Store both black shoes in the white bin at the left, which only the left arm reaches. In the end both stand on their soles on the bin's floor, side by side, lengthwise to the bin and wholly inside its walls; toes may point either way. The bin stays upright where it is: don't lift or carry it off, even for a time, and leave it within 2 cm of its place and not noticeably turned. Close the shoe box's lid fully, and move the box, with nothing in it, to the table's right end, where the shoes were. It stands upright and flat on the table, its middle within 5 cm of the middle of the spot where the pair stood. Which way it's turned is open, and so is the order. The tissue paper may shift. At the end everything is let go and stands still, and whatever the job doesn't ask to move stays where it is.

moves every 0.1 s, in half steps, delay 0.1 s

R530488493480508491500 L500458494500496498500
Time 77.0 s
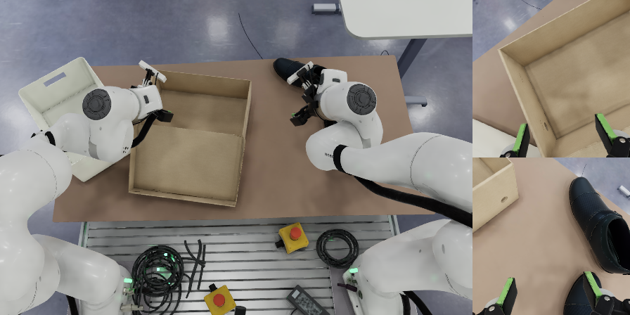C566 R552759406479587546574483565088e608652283 L440760404517586548590507456088e398655273

R561476485461516482500 L501414488498492498500
R577458486453518478500 L500392466496486498494
R569466483455516480500 L498404452496482496494
R567490485453518480500 L503428438498476496482
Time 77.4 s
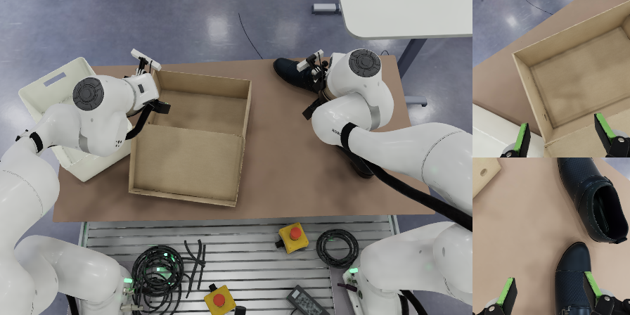C566 R565755402494597522579491560088e608652283 L440743400516586548593504463084e396657262

R569490489453518480500 L503434426496472494486
R567494489455516480500 L504438416496472494475
R569500485455516480500 L502438416496474494484
R569508485455518478500 L502440418496472494472
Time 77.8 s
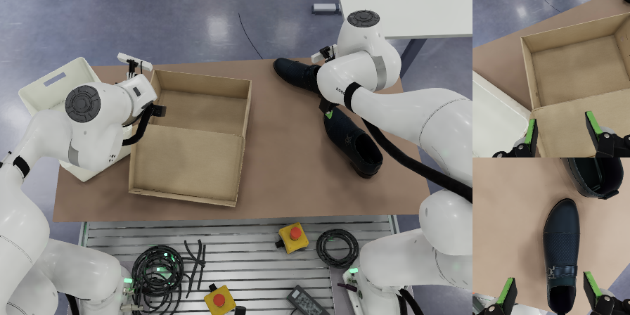C566 R582754397511598483587499550088e604652298 L441727383510587549599497485060e395667240

R567508489455518478500 L504438420496472494480
R536500496474510489500 L502464454498484496489
R508494502494502498500 L499492488
R494490496 L498510510
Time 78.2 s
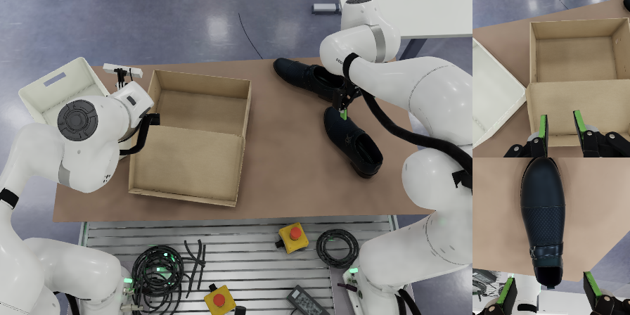C566 R590756397517591463591500542088e602654311 L442719372506587549600494497039e394674229

R496498494 L500500506
R500504498 L500496500
hold
hold
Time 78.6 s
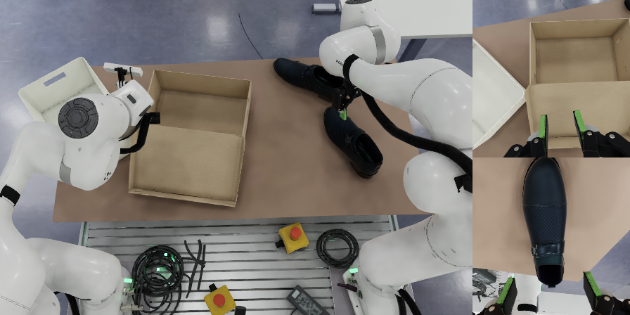C566 R590755396518591463590500543088e602654310 L442719373507587549600494497039e395674229

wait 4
R507538482
R516576467500502500500
R520594461
R517580469502502502500
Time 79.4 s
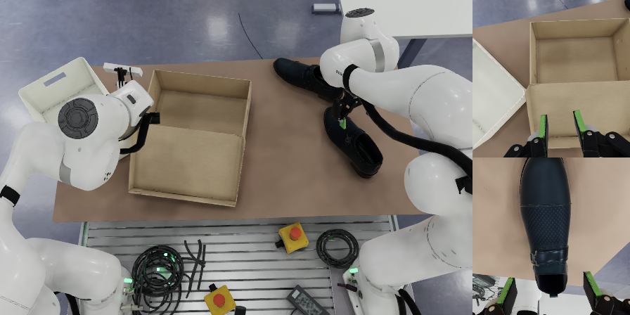C566 R593768390517591462591500542088e603654309 L442719373507587549600494497040e395674229

R511558476
R511552478
R509542484
R507536488
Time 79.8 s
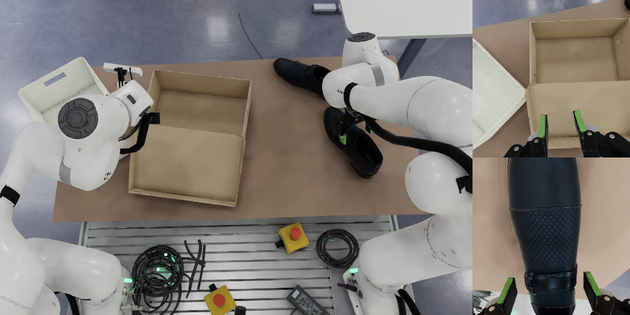C566 R595779385516591463591501541088e603654309 L442719373507587549600494497040e395674229

R504522494
R502510500
R502502502500500498460
R502502502500500498460
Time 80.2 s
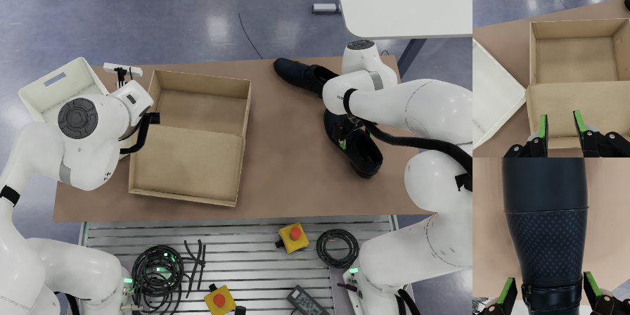C566 R595782384516591463591500541086e603654310 L442719373507587549600494497040e395674229

R502502500500500500460
R500502500500500500460
R500474500500500500460
R500444500500500500460
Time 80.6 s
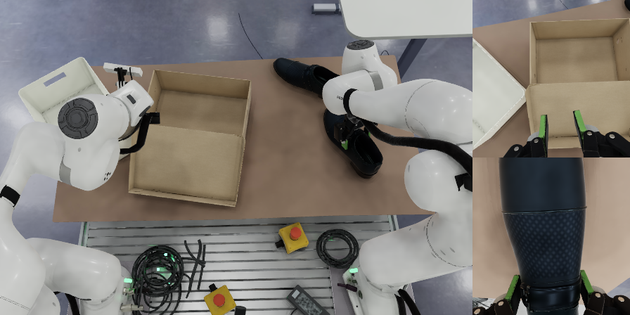C566 R595781384517591463591500541075e603654308 L442719373507587549600494497040e395674229

R492400500498504500490
R486380497498506500490
R480378497498508500490
R478384495500508500490
